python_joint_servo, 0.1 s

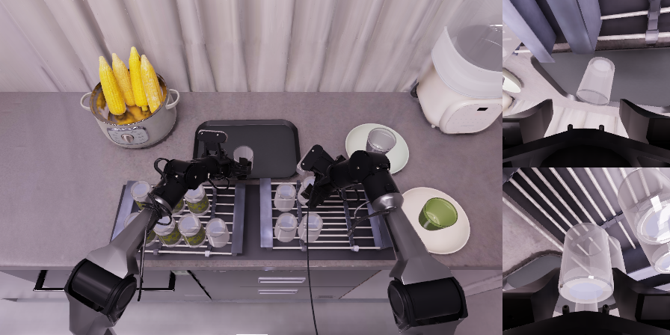R joints 9 101 -89 22 66 -52, 392 -166 118, 26 35 -90, -81 58 0, 55. L joints -25 109 -93 -15 37 -4, 462 43 125, 56 -42 -72, 32 90 -28, 83. Camera 10 -11 859, 51 1 -86, -1 -100 -1
right.servo_j([0.149, 1.759, -1.551, 0.380, 1.158, -0.908])
right.gripper.move(0.055)
left.servo_j([-0.442, 1.909, -1.627, -0.260, 0.639, -0.063])
left.gripper.move(0.083)

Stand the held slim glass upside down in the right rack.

right.servo_j([0.155, 1.780, -1.481, 0.372, 1.059, -0.942])
right.gripper.move(0.040)
left.servo_j([-0.467, 1.927, -1.601, -0.109, 0.529, -0.051])
left.gripper.move(0.084)
